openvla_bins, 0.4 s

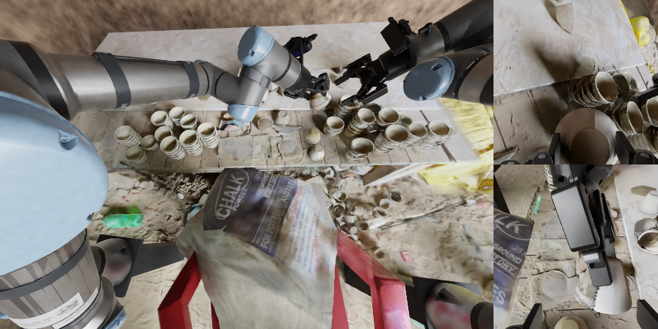R 297 -230 513, -71 30 64, -2 -91 41, 87. L 241 -242 550, 74 5 67, 66 7 -74, 54. Camera 584, -6 -41 -91

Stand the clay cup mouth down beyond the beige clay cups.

139 129 122 128 128 128 255 135 128 141 144 122 162 41
